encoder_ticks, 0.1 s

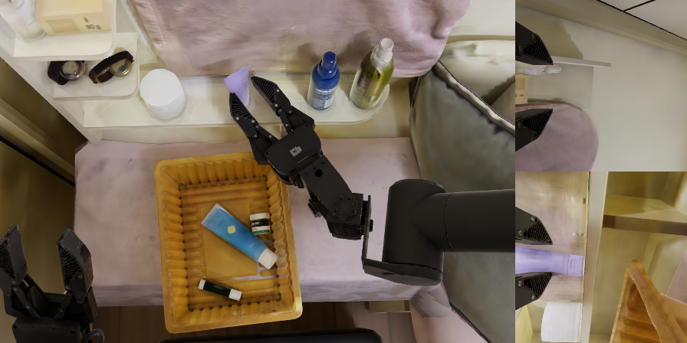R joints -67 -38 119 -101 121 27 47, 495 26 152, 83 53 -19, -55 83 -8, 33. L joints 32 33 -13 -99 -18 -77 46, 255 244 345, 68 -8 72, -12 -99 0, 55. Camera 165 -4 950, 25 1 -97, -2 -100 -2
1283,1621,3405,903,3423,2350,2585,33,2414,2420,1905,922,1843,1175,2566,55

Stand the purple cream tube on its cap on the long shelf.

1288,1625,3405,912,3424,2354,2583,7,2414,2420,1905,922,1843,1175,2566,54
